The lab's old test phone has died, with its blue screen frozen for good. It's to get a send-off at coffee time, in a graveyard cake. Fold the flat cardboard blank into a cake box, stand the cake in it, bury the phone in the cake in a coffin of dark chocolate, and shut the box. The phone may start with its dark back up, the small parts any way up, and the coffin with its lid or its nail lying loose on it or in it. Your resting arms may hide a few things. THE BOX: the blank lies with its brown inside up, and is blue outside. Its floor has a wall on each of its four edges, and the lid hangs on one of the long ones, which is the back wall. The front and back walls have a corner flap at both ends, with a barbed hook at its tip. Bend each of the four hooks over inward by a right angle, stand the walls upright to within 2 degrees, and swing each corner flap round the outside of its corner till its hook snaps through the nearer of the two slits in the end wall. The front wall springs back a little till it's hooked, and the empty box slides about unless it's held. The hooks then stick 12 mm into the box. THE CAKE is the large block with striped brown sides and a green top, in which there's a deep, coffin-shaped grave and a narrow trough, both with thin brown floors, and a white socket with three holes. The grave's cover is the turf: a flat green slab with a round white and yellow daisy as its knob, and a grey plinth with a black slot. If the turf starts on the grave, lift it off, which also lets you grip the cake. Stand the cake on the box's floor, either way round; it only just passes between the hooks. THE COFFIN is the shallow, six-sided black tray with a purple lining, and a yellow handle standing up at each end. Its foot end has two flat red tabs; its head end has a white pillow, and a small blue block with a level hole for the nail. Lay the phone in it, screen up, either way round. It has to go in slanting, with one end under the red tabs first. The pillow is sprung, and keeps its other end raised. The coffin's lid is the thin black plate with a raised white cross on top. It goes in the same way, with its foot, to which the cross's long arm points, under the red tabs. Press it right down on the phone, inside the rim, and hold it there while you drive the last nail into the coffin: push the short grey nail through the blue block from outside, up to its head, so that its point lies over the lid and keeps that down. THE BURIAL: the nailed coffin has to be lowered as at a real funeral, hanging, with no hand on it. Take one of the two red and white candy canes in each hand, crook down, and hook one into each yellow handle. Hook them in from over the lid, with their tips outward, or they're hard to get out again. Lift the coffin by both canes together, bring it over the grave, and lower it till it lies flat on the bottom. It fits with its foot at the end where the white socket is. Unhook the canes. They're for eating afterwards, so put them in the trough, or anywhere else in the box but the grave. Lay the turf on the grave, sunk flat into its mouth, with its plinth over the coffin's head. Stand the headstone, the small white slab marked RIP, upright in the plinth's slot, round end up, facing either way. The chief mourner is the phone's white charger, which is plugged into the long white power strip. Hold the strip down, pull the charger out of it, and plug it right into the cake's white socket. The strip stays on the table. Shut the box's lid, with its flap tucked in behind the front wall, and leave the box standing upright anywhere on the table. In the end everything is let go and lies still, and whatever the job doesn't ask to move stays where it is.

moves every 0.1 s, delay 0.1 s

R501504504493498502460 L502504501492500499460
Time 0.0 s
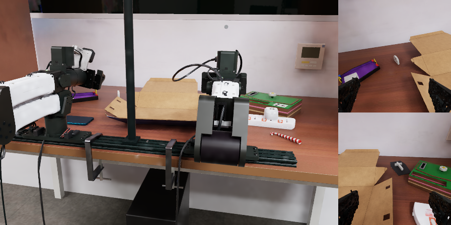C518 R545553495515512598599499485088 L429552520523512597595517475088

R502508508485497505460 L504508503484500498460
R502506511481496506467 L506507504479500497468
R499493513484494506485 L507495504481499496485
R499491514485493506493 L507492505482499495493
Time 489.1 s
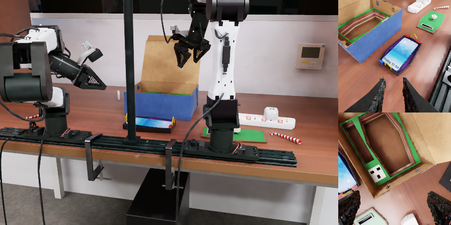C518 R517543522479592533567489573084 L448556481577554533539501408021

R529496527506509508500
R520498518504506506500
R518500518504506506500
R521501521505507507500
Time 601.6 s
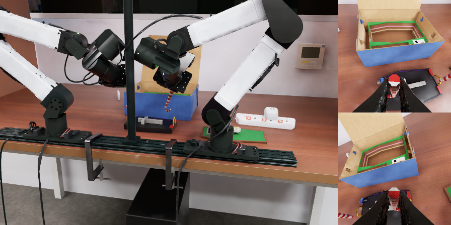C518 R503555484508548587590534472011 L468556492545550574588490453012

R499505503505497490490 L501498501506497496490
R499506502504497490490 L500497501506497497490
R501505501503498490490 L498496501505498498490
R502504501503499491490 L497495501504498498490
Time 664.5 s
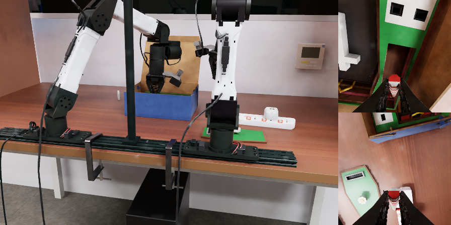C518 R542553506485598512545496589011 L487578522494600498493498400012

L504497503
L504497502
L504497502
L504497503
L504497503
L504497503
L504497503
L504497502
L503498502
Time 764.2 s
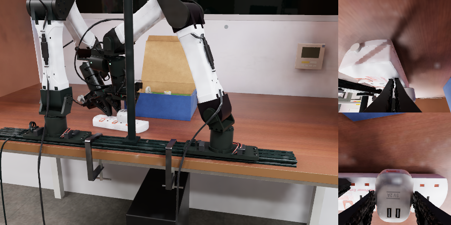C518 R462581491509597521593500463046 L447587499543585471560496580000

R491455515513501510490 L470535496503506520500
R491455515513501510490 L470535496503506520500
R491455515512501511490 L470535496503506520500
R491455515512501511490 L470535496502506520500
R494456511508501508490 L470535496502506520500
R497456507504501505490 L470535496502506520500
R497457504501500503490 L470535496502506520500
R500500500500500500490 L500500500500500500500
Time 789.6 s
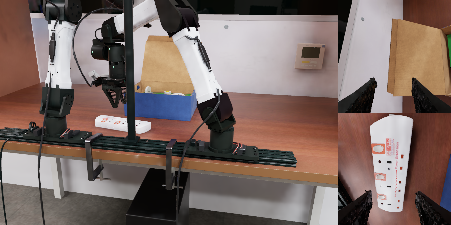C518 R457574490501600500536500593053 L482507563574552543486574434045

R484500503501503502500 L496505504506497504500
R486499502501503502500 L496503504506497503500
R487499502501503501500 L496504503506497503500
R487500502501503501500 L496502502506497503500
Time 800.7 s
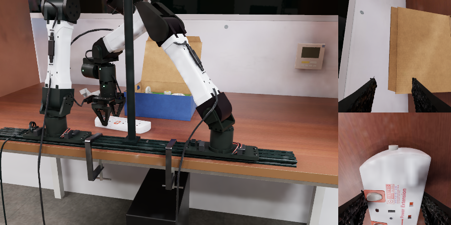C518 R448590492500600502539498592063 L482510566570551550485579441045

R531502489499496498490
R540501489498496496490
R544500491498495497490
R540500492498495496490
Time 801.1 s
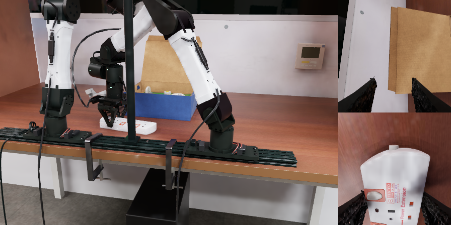C518 R456590488496600503536499593063 L482510566570551550485579441045

R542499493498495497490
R544498492499494497490
R539498493499495497490
R540497494499495497490
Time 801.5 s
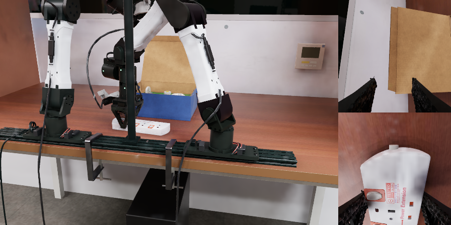C518 R468590485498600501532500595063 L482510566570551550485579441045

R542496494500494499490
R537496495500495499490
R538496495500495498490
R540495495500494499490
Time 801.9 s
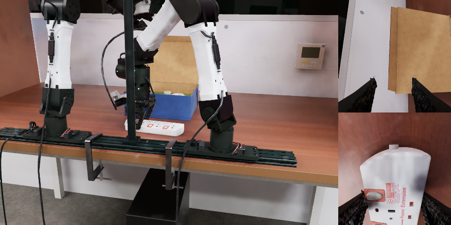C518 R478590483498600501528500596063 L482510566570551550485579441045

R535495496500495499490
R537496497501494499490
R539495498501493499490
R534495498501494499490
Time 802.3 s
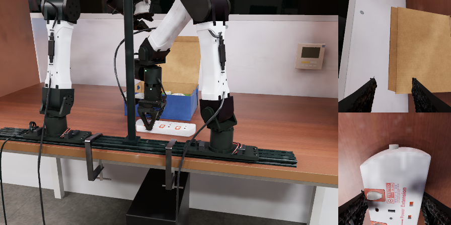C518 R489590481498600501525500597063 L482510566570551550485579441045

R536496499501493499490
R539495498501492499490
R533495499501493499490
R535496498501492499490
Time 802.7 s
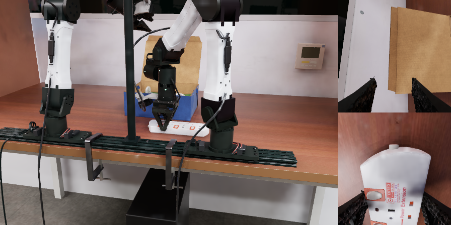C518 R500590481498600500521500598063 L482510566570551550485579441045

R539496498501491499490
R534496498501492499490
R535496499501492499490
R539496499501491498490
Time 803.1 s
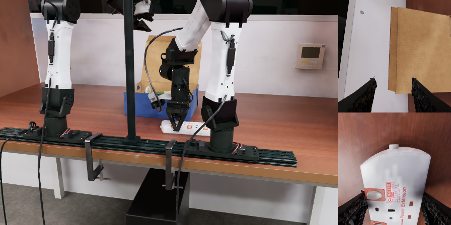C518 R510590480497600500517501599063 L482510566570551550485579441045

R533496499501493498490
R534496500501493498490
R539496502501493498490
R534496502501494498490
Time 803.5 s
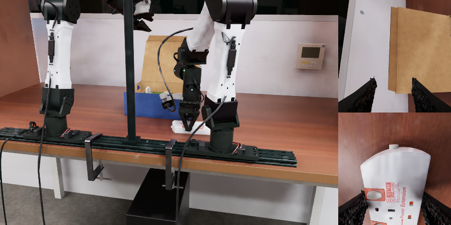C518 R521590481497600500515501599063 L482510566570551550485579441045

R535496504501494498490
R539495506501495498490
R534495505501496498490
R534495507501496497490
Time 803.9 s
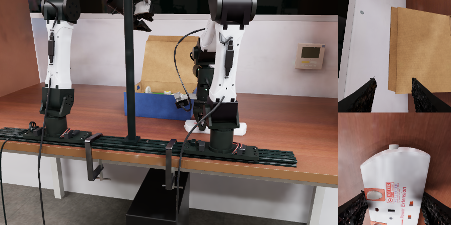C518 R532590482496600500515501599063 L482510566570551550485579441045

R537495510501496498490
R532495510501497497490
R535495513501497497490
R539495514501498497490
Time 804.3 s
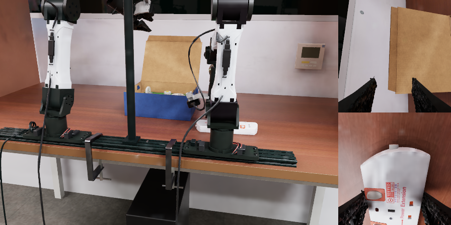C518 R539590483495600500515501599063 L482510566570551550485579441045

R545495517501499496490
R544496517501499496490
R541496518501500495490
R539496518501501495490
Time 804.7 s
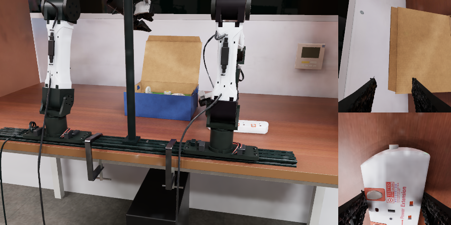C518 R550590487494600499517502599063 L482510566570551550485579441045

R536496517501502495490
R535496517501502495490
R534496516501503495490
R533496516500503495490
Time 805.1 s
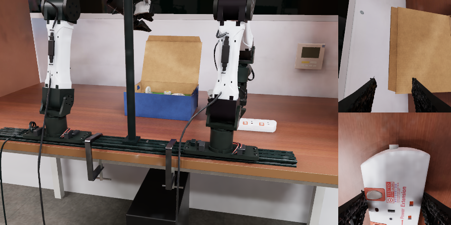C518 R558590491494600500520501598063 L482510566570551550485579441045

R533496516500504495490
R533496516500504495490
R526497512500503495490
R525497511500502495490
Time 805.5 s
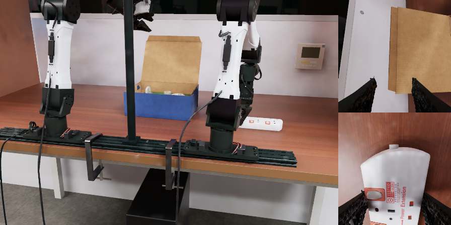C518 R564590495494600500524501597063 L482510566570551550485579441045

R524497510500502495490
R526497511500503495490
R522497508500502496490
R521497507500502496490
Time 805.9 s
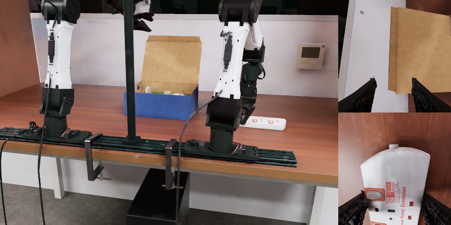C518 R567590498495600500526501596063 L482510566570551550485579441045

R520497507500502496490
R521497508500503496490
R521497508500503496490
R521497508500503496490
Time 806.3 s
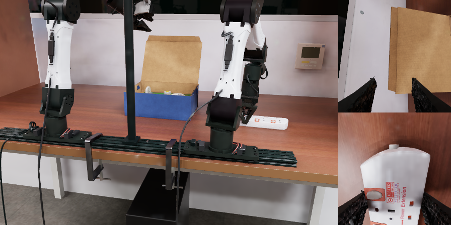C518 R570590499495600501528501596063 L482510566570551550485579441045

R519497506500502496490
R517497504500502496490
R515497503500501496490
R514497503500501496490
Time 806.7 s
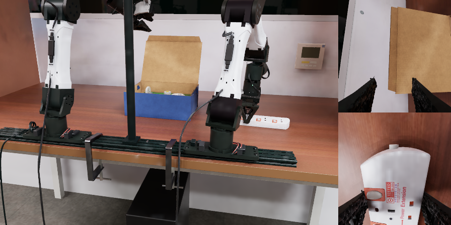C518 R571590500495600501529501596063 L482510566570551550485579441045

R514497503500502496490
R514497503500502496490
R514497503500502496490
R514497503500501496490
R514497503500501496490
R514497503500501496490
R514497503500502496490
R514497503500502496490
R512497502500501496490
R511497502500501496490
R511497502500501496490
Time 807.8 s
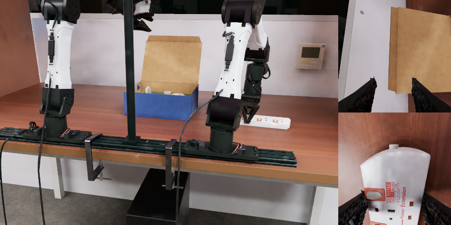C518 R572590501495600501529500596063 L482510566570551550485579441045

R511497502500501496490
R511497502500501496490
R511497502500501496490
R510497501499501497490
R507497501
R505497500
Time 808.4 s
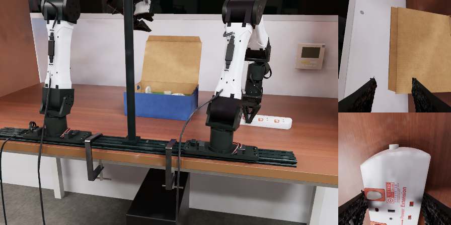C518 R574590501496600501530500595063 L482510566570551550485579441045

R503497500
R503497499
R503497499
R503497500
R503497500
R503497500
R503497499
R503497500
R503498500
R502498500
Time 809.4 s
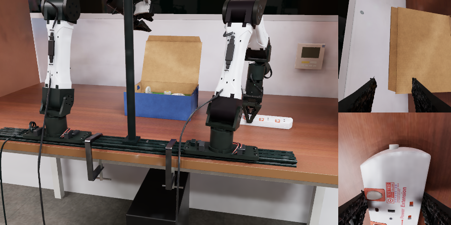C518 R574590501497600501530500595063 L482510566570551550485579441045

R502498499
R504497498
R506497497
R507497496
R507497496
R504497498
R502497499
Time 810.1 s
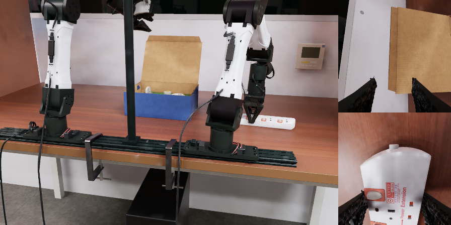C518 R576590500498600500531501595063 L482510566570551550485579441045

R501497499
R500497500
R500497500
R500497500
R500497500
R500497500
R500497500
R500497501
R500497501
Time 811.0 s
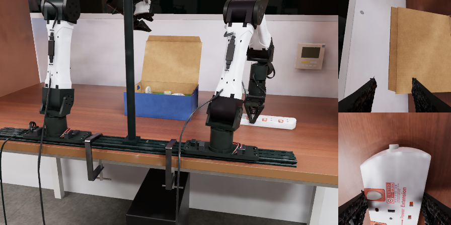C518 R577590500498600500531501595063 L482510566570551550485579441045

R500497501
R500497501
R500497501501499499526
R500497501501499499526
R499498501501500500522
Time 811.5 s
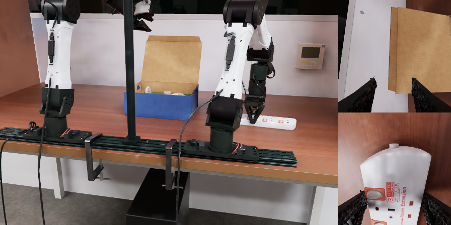C518 R578590500500600499530501595077 L482510566570551550485579441045

R496498503503500502500
R495498504503500503500
R493498503503500504500
R493498504503499504500
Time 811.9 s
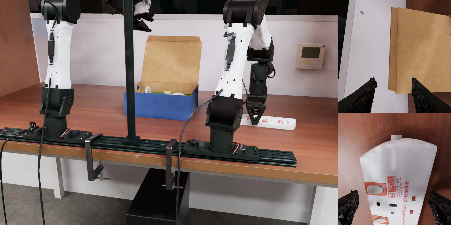C518 R579590499502600498530502595087 L482510566570551550485579441045

R493498504503499504500
R493498504503499504500
R493498504503500503500
R493498505503500503500
R492498504503500504500
R492498504503500504500
R492498505503500504500
R492498505503500504500
R492498505504500504500
R492498505503500504500
R492498504503500504500
R492498504503500504500
R492485504503500504500
R492471504503500504500
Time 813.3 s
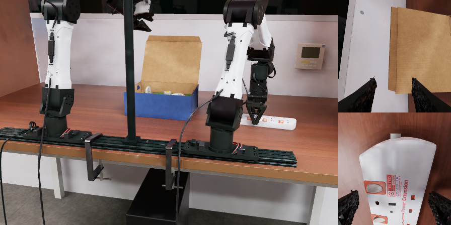C518 R579589499502600497530502595087 L482510566570551550485579441045

R493459507505500503500
R494452511507501503500
R488462524511504508500
R481474536514508513500
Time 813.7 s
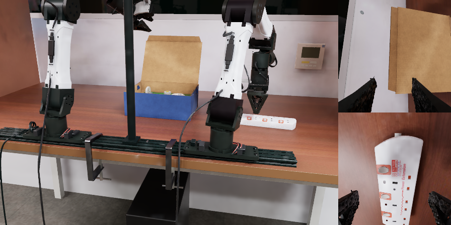C518 R580576500502600498530501595087 L482510566570551550485579441045

R477486532513508515500
R470493535512509520500
R466497538511510524500
R468499534509509522500
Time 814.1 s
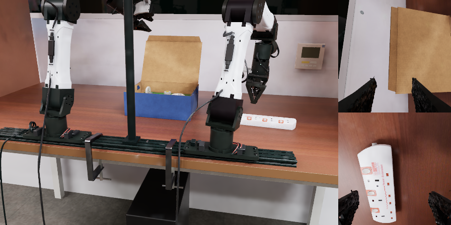C518 R578572510494599511538492592087 L482510566570551550485579441045

R464496535510509524500
R461492539511510526500
R465493534509508523500
R462491535509508525500
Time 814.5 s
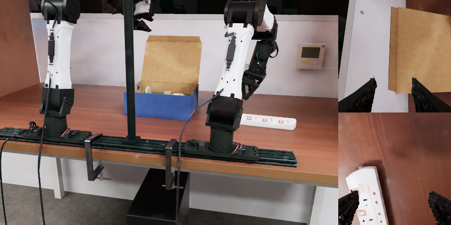C518 R573571519481596520547491588087 L482510566570551550485579441045

R461489538509508528500
R465490532508507525500
R463488534507507527500
R461484537508507529500
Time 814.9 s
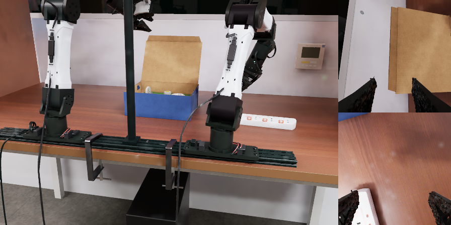C518 R569569527470591528554493584087 L482510566570551550485579441045

R465486531507505525500
R463484530506505528500
R461480533506505531500
R458475537506505534500
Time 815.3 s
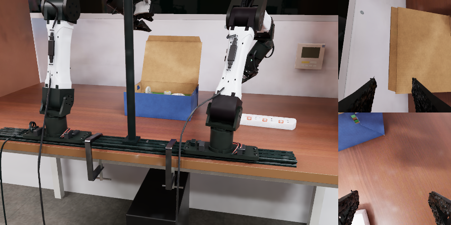C518 R563565537456582537561498579087 L482510566570551550485579441045

R456473537505504537500
R456470535504503538500
R457468532503502539500
R458467528502501539500
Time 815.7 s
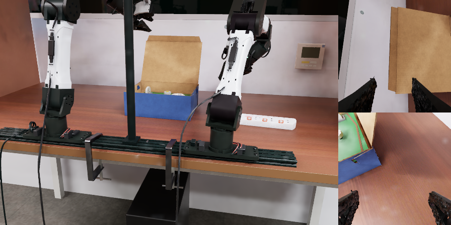C518 R557560547441568543564508576087 L482510566570551550485579441045

R459465525501500540500
R461464522500498540500
R463464520499496540500
R465463517498494540500
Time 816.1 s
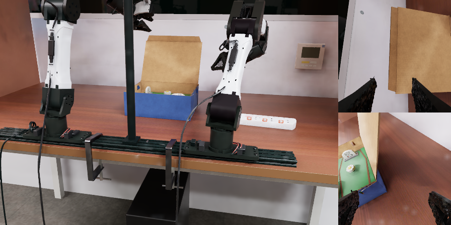C518 R549551557424546546561525575087 L482510566570551550485579441045

R466463514497493540500
R472471507498494532500
R479479502498495524500
R484485498497496517500
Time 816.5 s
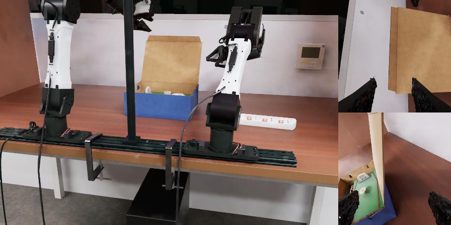C518 R544545561415528545553537576087 L482510566570551550485579441045

R486490497497496514500
R487492497498496512500
R488493497499496511500
R488493497500496511500
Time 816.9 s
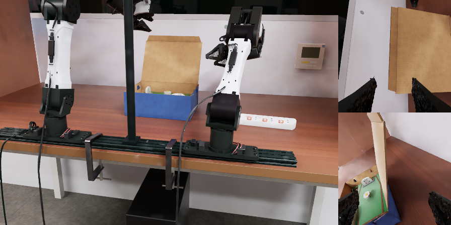C518 R544544562414525545551541576087 L482510566570551550485579441045

R488493497499496511500
R488494497499496511500
R488494496499496510500
R488494496499496510500
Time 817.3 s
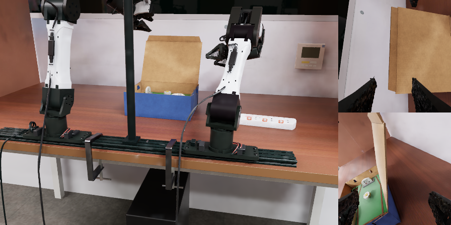C518 R544544562414525545551540576087 L482510566570551550485579441045

R488494496499496510500
R488494496499496510500
R488494496499496510500
R488494496499496510500
R488494496499496510500
R489495497499496509500
R491497497499497508500
R495499499500498506500
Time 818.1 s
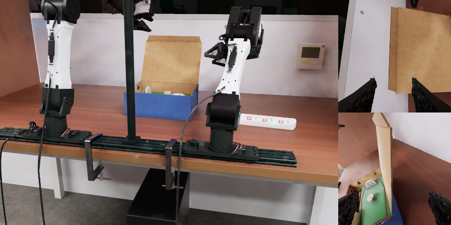C518 R542542561412521543547543577087 L482510566570551550485579441045

R498499500500499504500
R498500499499499504500
R498501499499499503500
R498501499500499503500
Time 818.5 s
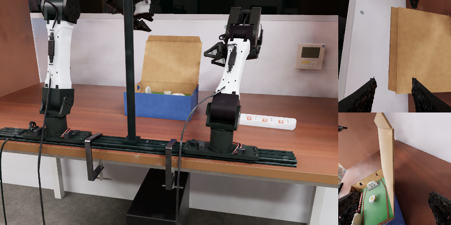C518 R541542561411519542546544577087 L482510566570551550485579441045

hold
hold
hold
hold
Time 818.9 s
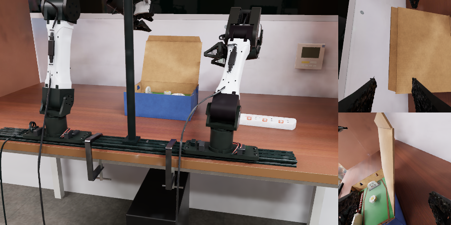C518 R541542561411519542546544577087 L482510566570551550485579441045

R499502500
R499503500
R499503500
hold
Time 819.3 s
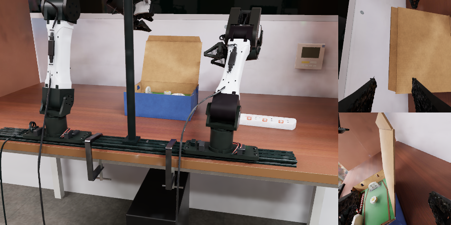C518 R541542561411517542545545577087 L482510566570551550485579441045

hold
hold
R493502502499500500460
R487503505500500500460
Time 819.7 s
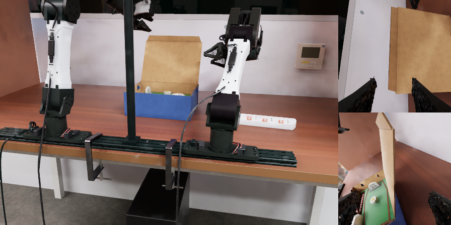C518 R541542561411517542545544578077 L482510566570551550485579441045

R481500505498500501463
R479491503496501501482
R481482501497502501492
R485476501498502500500
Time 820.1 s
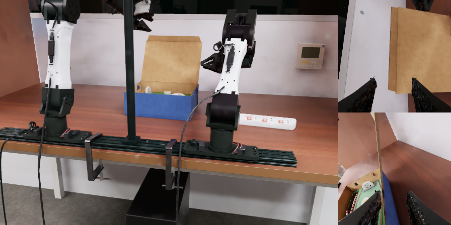C518 R534549565410515540543542580031 L482510566570551550485579441045

R489477501497503499500
R494481501498503498500
R496483501499503498500
R496482502501503497500
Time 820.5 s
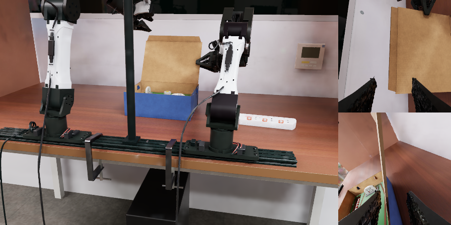C518 R530549565409515540542546578031 L482510566570551550485579441045

R494481502502503497500
R493481502502503497500
R494480502502503497500
R497480501502503497500
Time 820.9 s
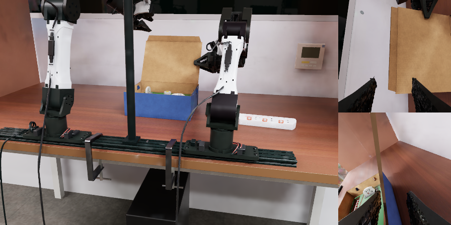C518 R528549566409515540542546578031 L482510566570551550485579441045

R500480501502503497500
R502479500503503497500
R502479500504503497500
R502479500504503496500
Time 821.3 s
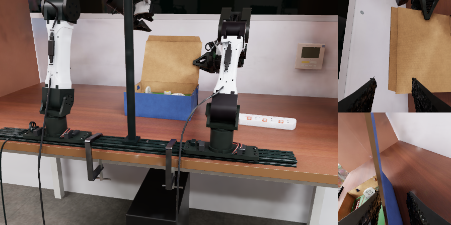C518 R527549566409515539542548578031 L482510566570551550485579441045

R502479500504503496500
R502479500504503496500
R502478500504503496500
R502478500504503496500
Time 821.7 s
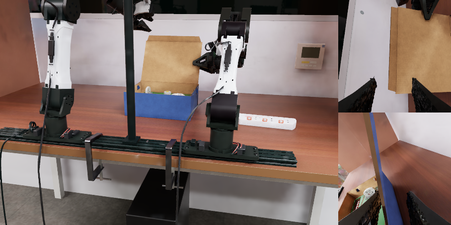C518 R527550566409515540542548577031 L482510566570551550485579441045

R502478500504503496500
R502478500505502496500
R502478500505502496500
R502479501506502497500
R502482502506502497500
R502484502504502497500
